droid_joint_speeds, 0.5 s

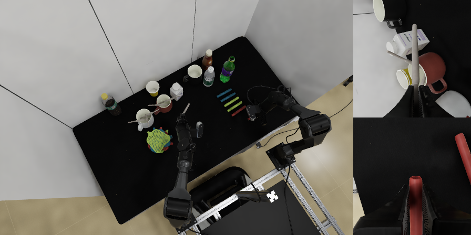R joints -10 92 -41 26 51 -103, 233 -274 76, -1 36 -93, 96 -25 -11, 12. L joints -38 90 -58 56 19 35, 384 86 206, 74 -26 -63, -53 35 -77, 4. Camera 85 254 1362, 26 -13 -96, -49 -87 -1

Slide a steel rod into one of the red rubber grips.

[-0.22, 0.08, -0.07, 0.34, 0.20, -0.12, 1.00, 0.26, 0.57, -0.18, 0.67, -1.54, -0.19, 1.00]
